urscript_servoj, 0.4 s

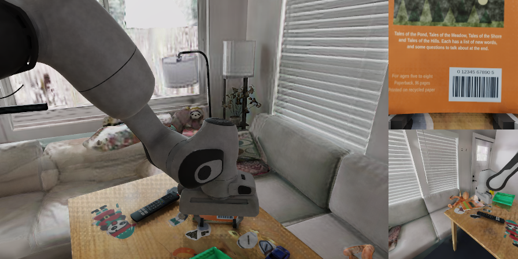R joints -11 49 16 -99 -22 146 -3, 652 47 11, 0 0 -100, 92 -40 0, 77. Camera 430 -427 474, 30 89 -36, 95 -33 -2
servoj([-0.1972, 0.8638, 0.2784, -1.7307, -0.3919, 2.5403, -0.0609])
rq_move(3)

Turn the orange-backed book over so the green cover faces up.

servoj([-0.1853, 0.8822, 0.2898, -1.7017, -0.3993, 2.5259, -0.0764])
rq_move(0)
